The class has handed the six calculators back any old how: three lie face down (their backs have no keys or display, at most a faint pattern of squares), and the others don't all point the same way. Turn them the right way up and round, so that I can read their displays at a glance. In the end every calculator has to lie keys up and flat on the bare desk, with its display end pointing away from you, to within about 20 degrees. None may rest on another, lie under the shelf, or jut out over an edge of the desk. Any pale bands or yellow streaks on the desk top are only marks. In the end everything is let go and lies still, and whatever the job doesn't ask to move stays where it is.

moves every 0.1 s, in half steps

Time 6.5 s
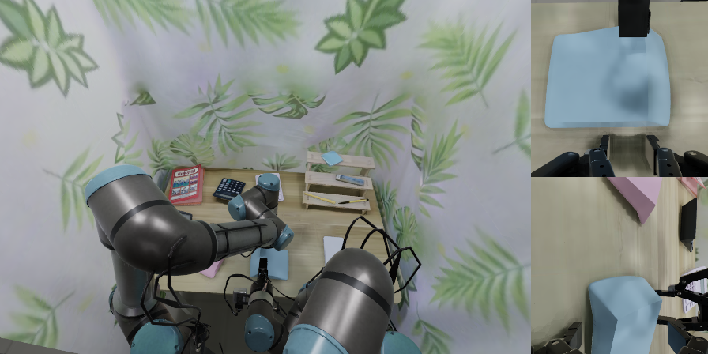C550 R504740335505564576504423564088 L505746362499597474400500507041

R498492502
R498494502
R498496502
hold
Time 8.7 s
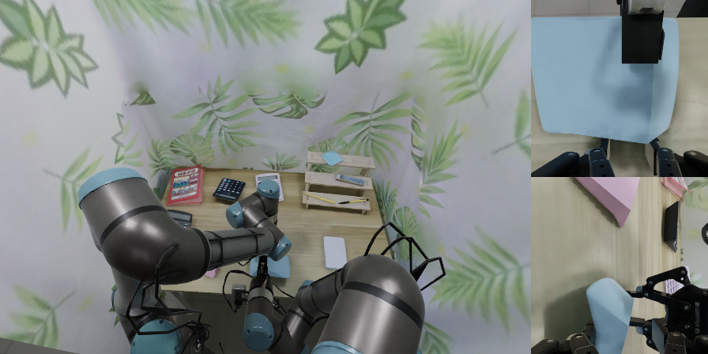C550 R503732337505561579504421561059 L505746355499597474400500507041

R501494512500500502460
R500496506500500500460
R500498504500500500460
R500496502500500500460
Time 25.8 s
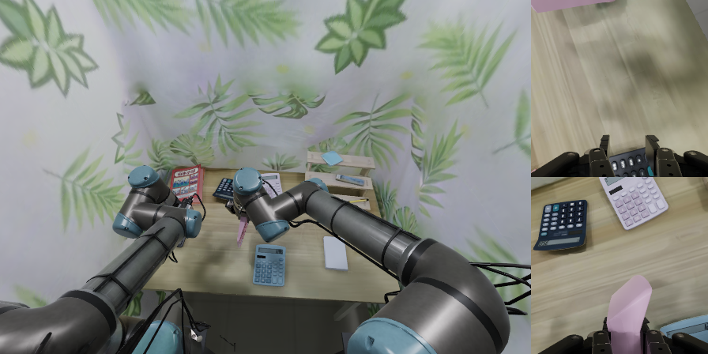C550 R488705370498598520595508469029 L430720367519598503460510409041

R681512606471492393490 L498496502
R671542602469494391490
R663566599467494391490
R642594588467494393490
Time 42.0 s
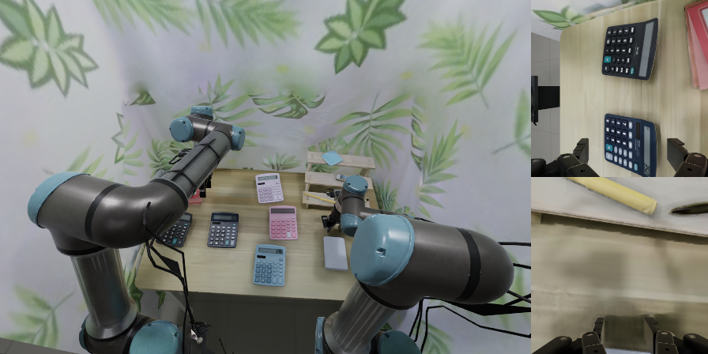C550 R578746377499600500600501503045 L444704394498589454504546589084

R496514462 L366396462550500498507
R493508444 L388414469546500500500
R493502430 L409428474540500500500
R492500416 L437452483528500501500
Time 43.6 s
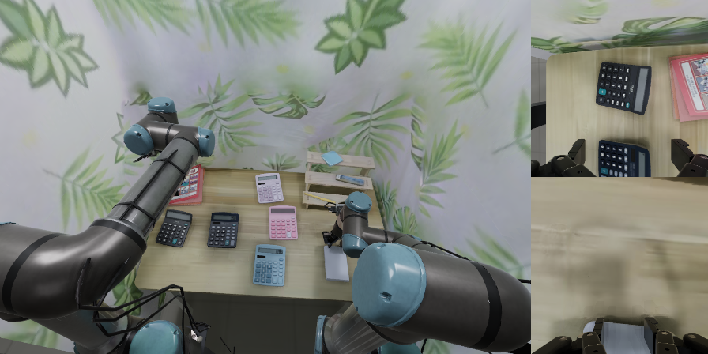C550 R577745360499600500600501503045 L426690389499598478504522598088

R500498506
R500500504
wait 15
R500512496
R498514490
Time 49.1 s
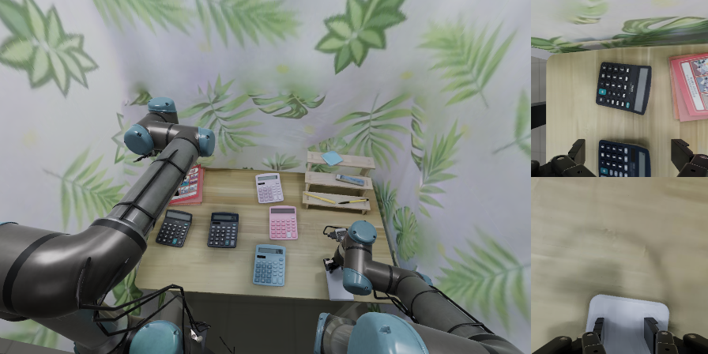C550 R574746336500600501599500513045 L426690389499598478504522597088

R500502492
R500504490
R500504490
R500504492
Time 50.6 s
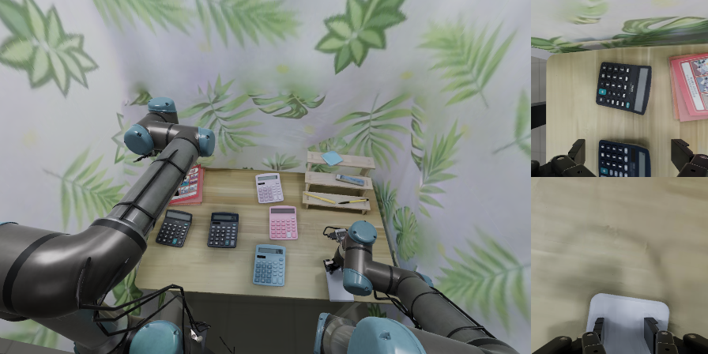C550 R574746335500600500599500514045 L426690389499598478504522597088

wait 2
R500500502
R500502502
R500502498
R500502494
R499502486502498500500
R499502478
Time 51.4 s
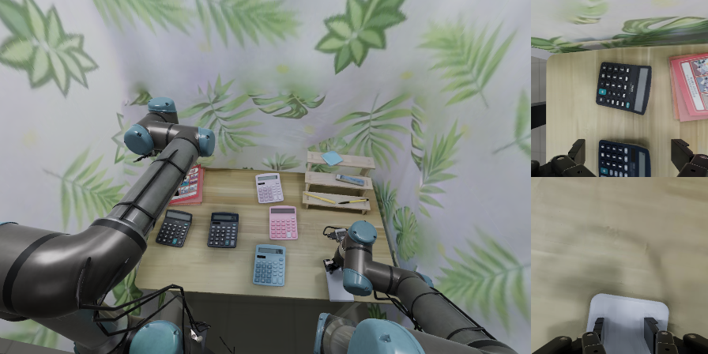C550 R574746334500600500599500514045 L426690389499598478504522597088

R499502472
R499502468500496500500
R496504464
R496504464500494500500
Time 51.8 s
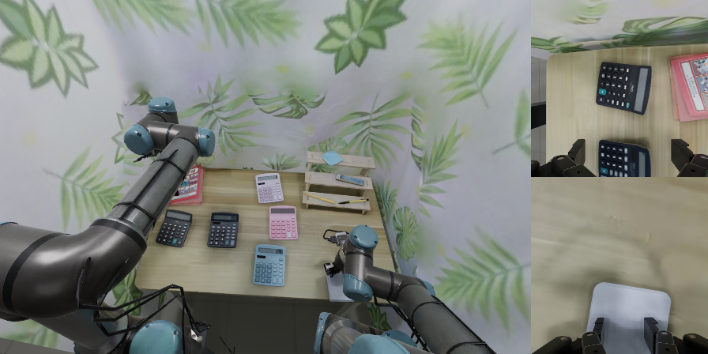C550 R574746331500600501599500516045 L426690389499598478504522597088

R496504464
R498502466
R499502470
R499502474500496500500
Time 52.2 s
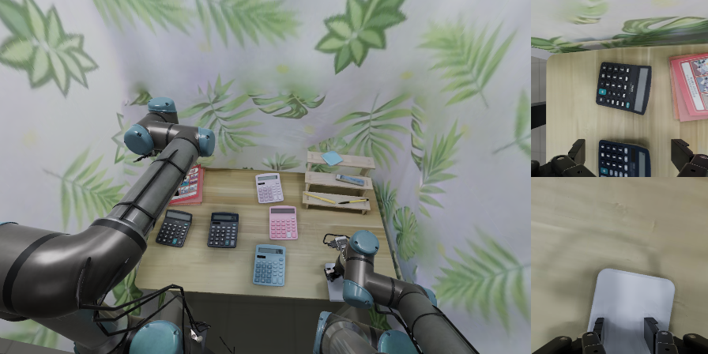C550 R573746327500600501598500518045 L426690389499598478504522597088

R499502482
R499502488
R500502492
R500502494
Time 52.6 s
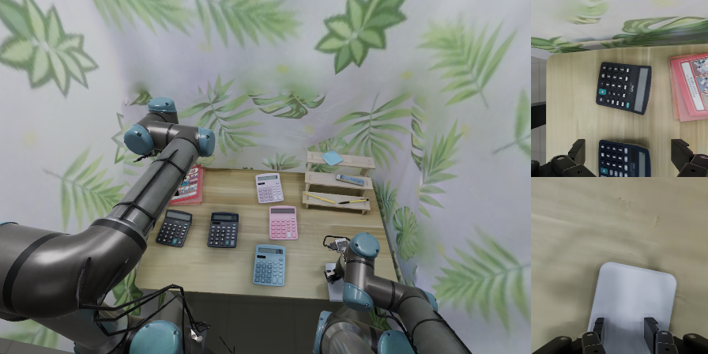C550 R573746326500600501598499519045 L426690389499598478504522597088

R500504496
R500504496
hold
hold
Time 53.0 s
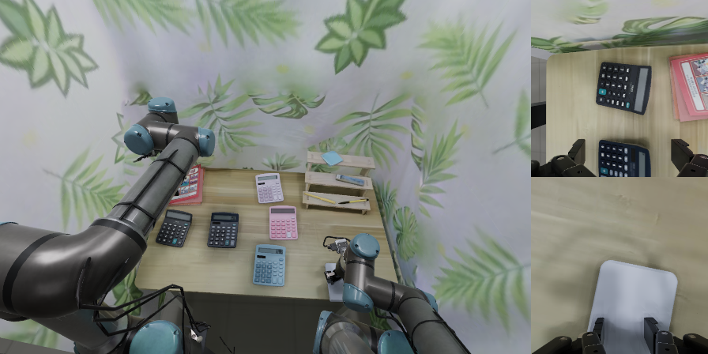C550 R573746326500600501598500519045 L426690389499598478504522597088

hold
R500494506498502500500
R501486512
R504484538498510500500
R505480564500514500500
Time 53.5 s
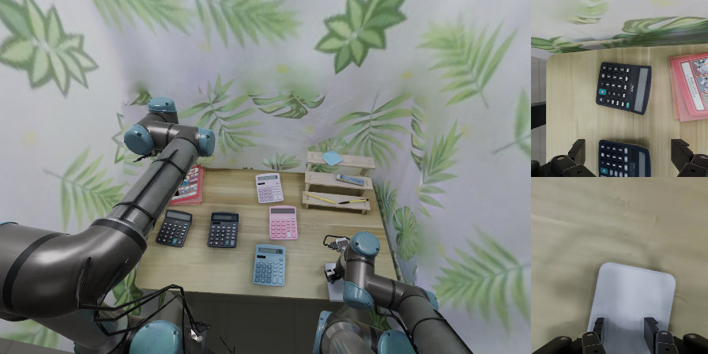C550 R573745327500600501598500518045 L426690389499598478504522597088

R508486592500522500500
R509492612500526500500
R509502614500526500500
R509510608500522500500
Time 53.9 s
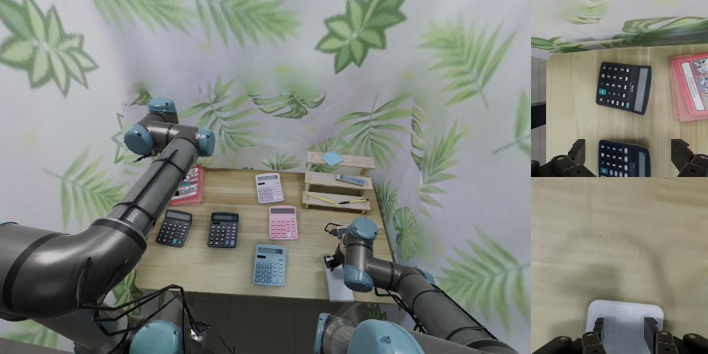C550 R574744338500600500600500508045 L426690389499598478504522597088

R506518584502516500500
R503524560502510500500
R502522538
R499518522
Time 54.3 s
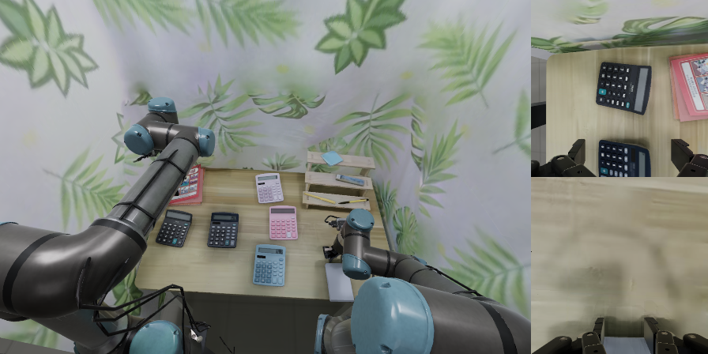C550 R575746346500600501600500503045 L426690389499598478504522597088

R499510514
R498506508
R498502506
R498500504
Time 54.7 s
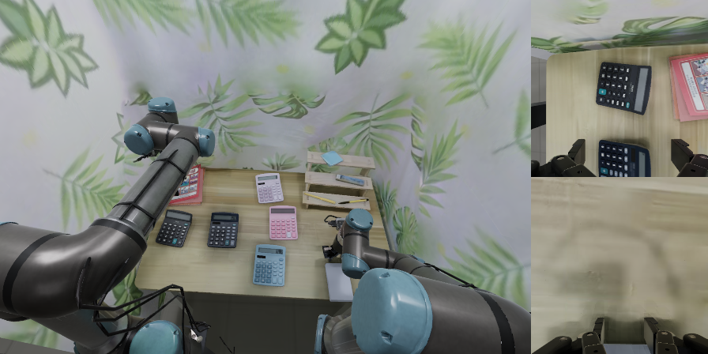C550 R575748347500600501600500502045 L426690389499598478504522597088

R498500504
hold
hold
hold
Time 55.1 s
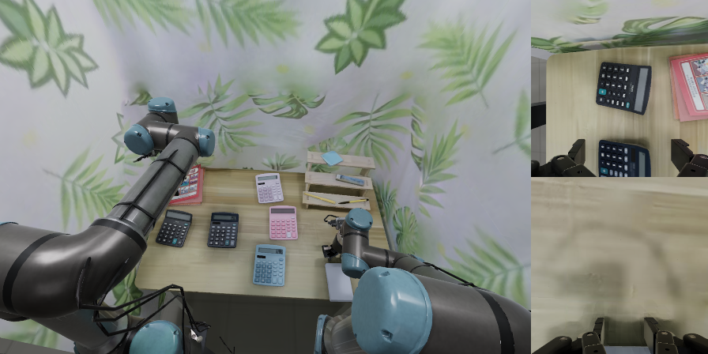C550 R575747348500600501600500502045 L426690389499598478504522597088

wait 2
R502500496
R502500492
R501500486
R501502478
R501502470
R498502464
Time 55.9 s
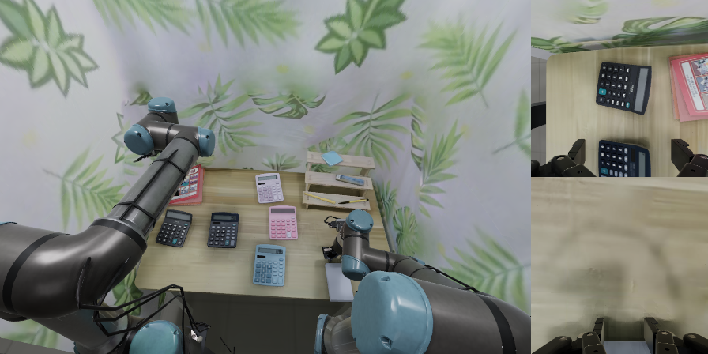C550 R575747346500600501600500502045 L426690389499598478504522597088

R498502460
R498502456
R500500456
R500500456
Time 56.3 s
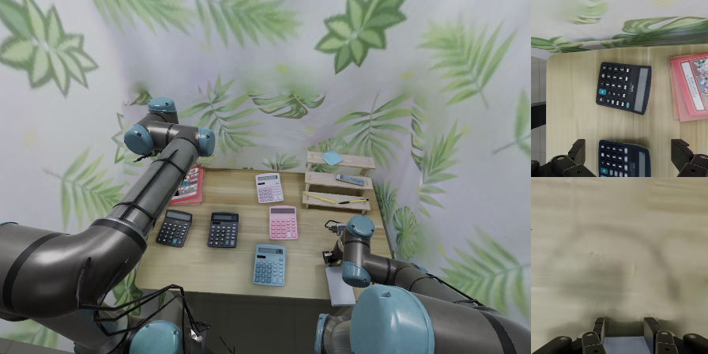C550 R575747341500600501600500502045 L426690389499598478504522597088

R500500462
R500502466
R499502476
R499502482
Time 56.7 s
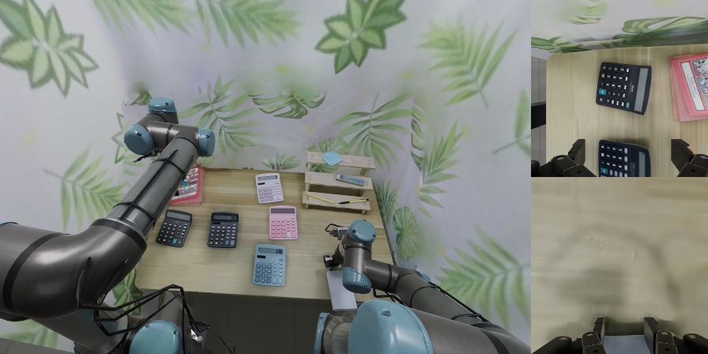C550 R575747337500600502600500502045 L426690389499598478504522597088

R499502488
R500502492
R500502494
R500502496
R500502496
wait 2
R500494498
R500488500
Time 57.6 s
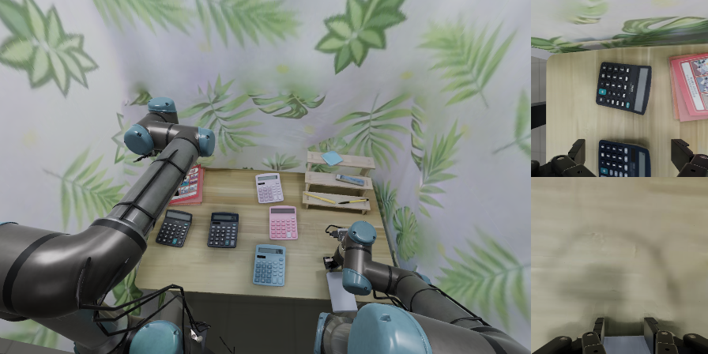C550 R574747336500600501600500502045 L426690389499598478504522597088

R498468496500500498500
R498450496500500496500
R491436484499500482500
R487428471501500470500
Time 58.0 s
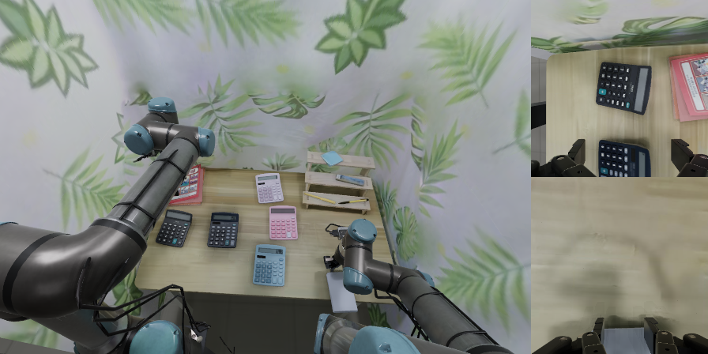C550 R574743335502600501600498502045 L426690389499598478504522597088

R476434449500500450504
R469442431501500436500
R458454412503500424506
R451464398504498416506
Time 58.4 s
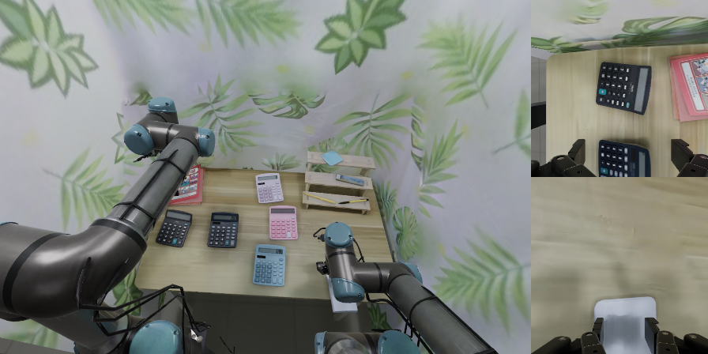C550 R570736327526597499597474502048 L426690389499598478504522597088

R447476388504498412506
R445486384506498410500
R449496392506496412500
R453506402506496412500
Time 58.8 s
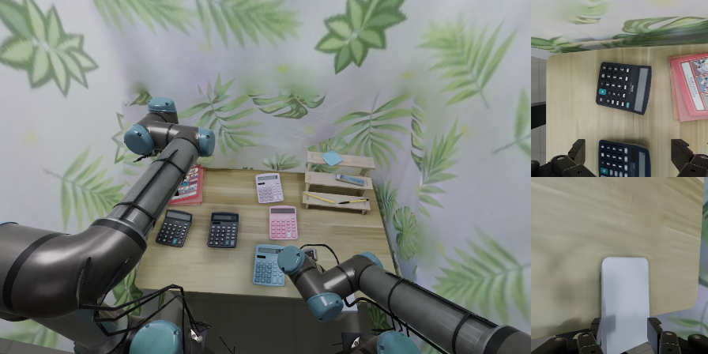C550 R564735313559581499581441502052 L426690389499598478504522597088

R462510424506496424500
R471514443505496436500
R480512465504496456500
R487508481503498472500
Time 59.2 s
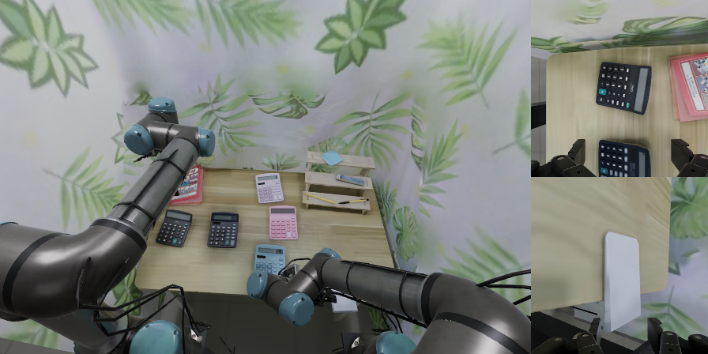C550 R560736305579561501561421502052 L426690389499598478504522597088

R494504492501498484500
R496502498502500492500
hold
hold
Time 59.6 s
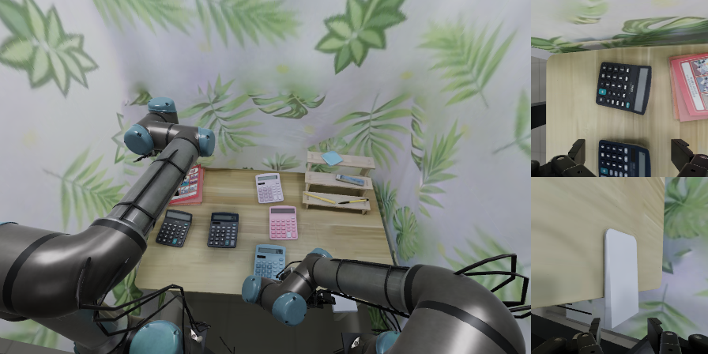C550 R560737304582557501557418502052 L426690389499598478504522597088

hold
hold
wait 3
R510508500
R518516501
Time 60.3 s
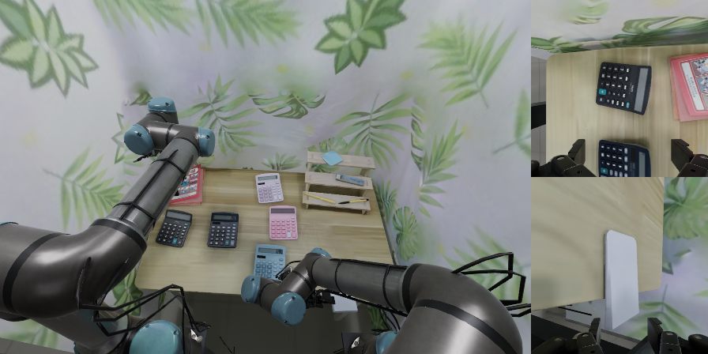C550 R559737304582557501557418502052 L426690389499598478504522597088

R534532502
R548544504502500500500
R556548503
R560548503
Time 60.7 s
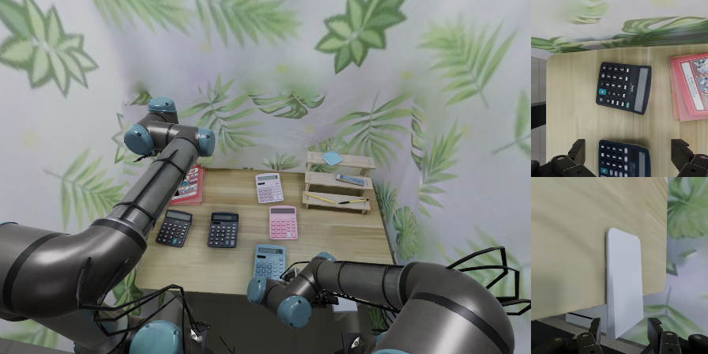C550 R564741305582557502557418501052 L426690389499598478504522597088

R558544501
R554540500
R544530498
R532522499
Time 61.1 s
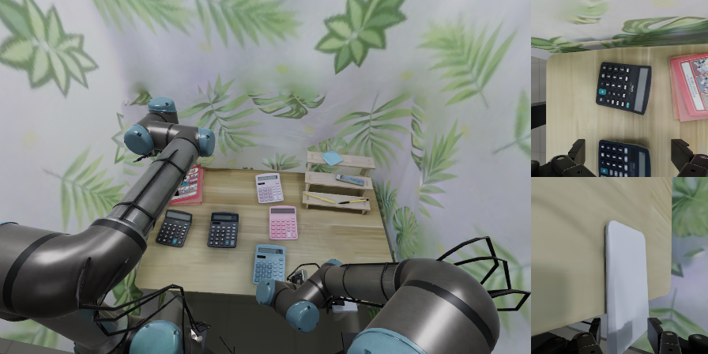C550 R570746305582557502557418501052 L426690389499598478504522597088

R522512497
R514504497
R508490498
R504478498
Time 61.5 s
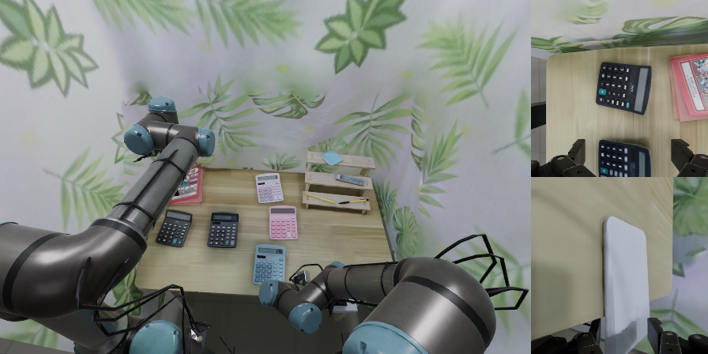C550 R572747305582557502557418501052 L426690389499598478504522597088

R504464498500500498489
R504454498500500500489
R504448500500500500469
R506446500500500500469
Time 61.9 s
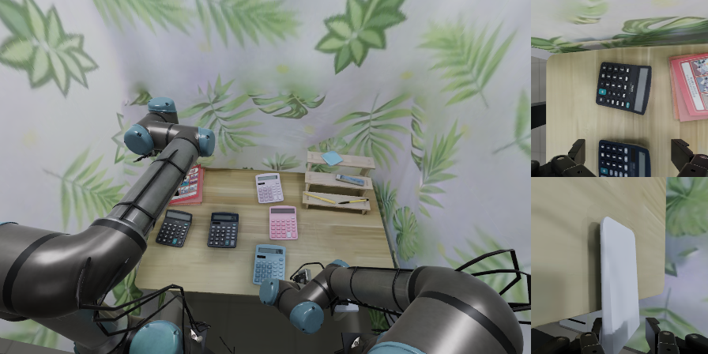C550 R573742305582557502557418501044 L426690389499598478504522597088

R508450502500500500473
R510458502500500500480
R508470500500500500466
R506480500500500500480
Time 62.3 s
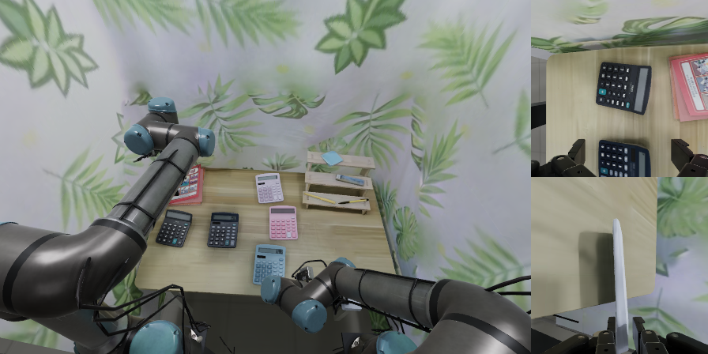C550 R573737305582557502557418501021 L426690389499598478504522597088

R504488500500500500480
R502494500500500500480
R502498500500500500486
R500498500500500500489
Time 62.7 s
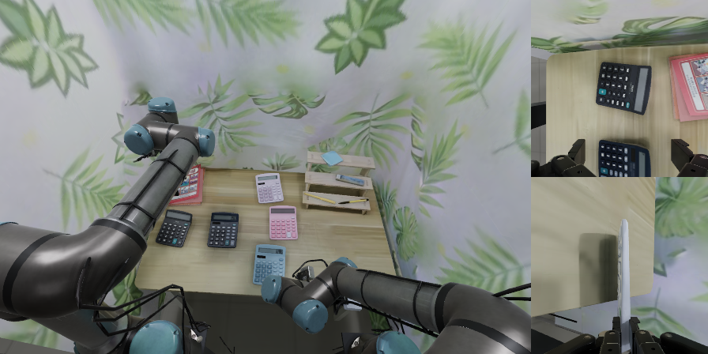C550 R574736305582557502557418501012 L426690389499598478504522597088

R500500500500500500489
R500500500500500500489
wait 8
R500488502
R500478504
R500450510488492499490
R501426514478486499490
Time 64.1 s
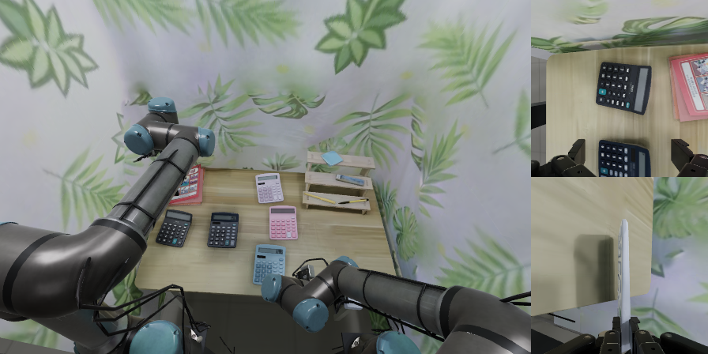C550 R574733306582557502557418503012 L426690389499598478504522597088

R501406522454470498490
R503390530436456499490
R504390540420446500490
R504394550408438498490
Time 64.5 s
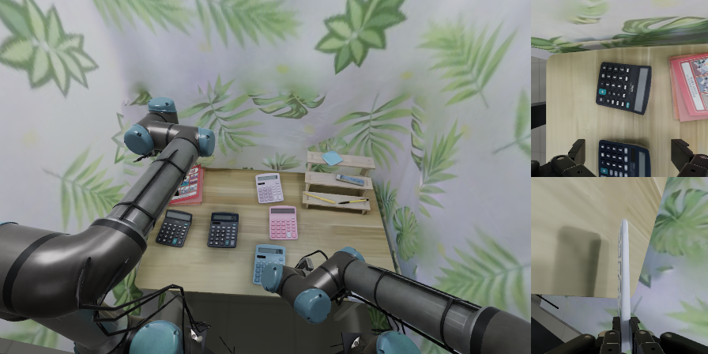C550 R574721309582557502554421531012 L426690389499598478504522597088

R505406560402434499490
R505416568398430499490
R506430578398430499490
R506440586396430501490
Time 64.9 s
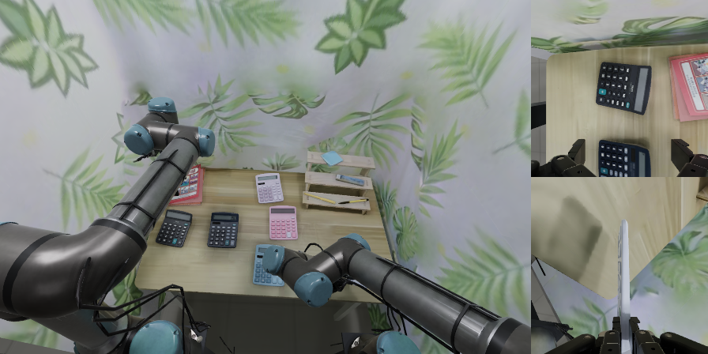C550 R574711317582557501538444573012 L426690389499598478504522597088

R506452592396430501490
R506462596396430501490
R507476600396430501490
R507486604396428501490
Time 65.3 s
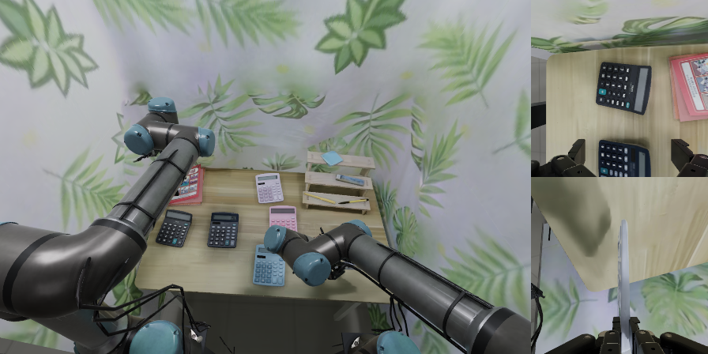C550 R575706328582558500513482598012 L426690389499598478504522597088

R507498604396428501490
R507508604396428501490
R507520602396428501490
R507530600396430501490
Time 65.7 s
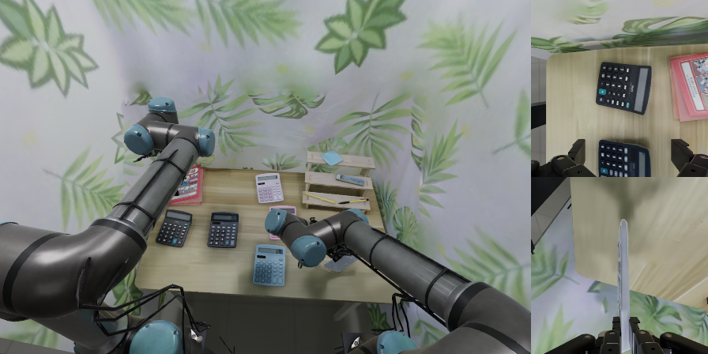C550 R576707341581558500483525595012 L426690389499598478504522597088

R506542596396430501490
R506552592396430501490
R506566584396430503490
R505576576396428503490
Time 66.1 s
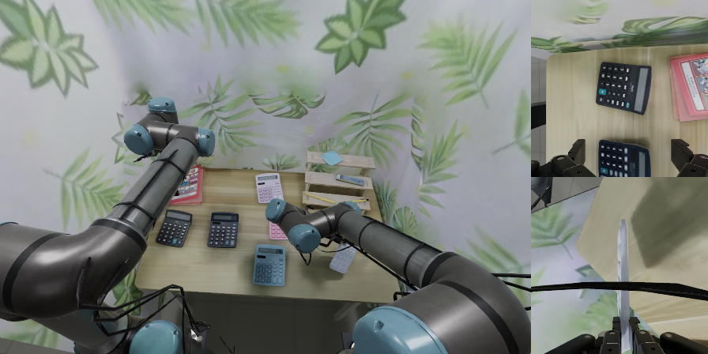C550 R576713352582558498458561567012 L426690389499598478504522597088

R505590566398430503490
R505600556400432503490
R504596544414440502490
R503590532426450501490
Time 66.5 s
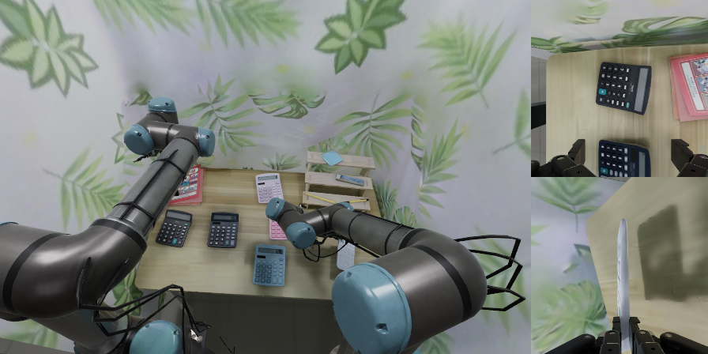C550 R577724359581558497444580524012 L426690389499598478504522597088

R503564520450466502490
R502542510468478501490
R502524504482488501490
R500512500490494500490
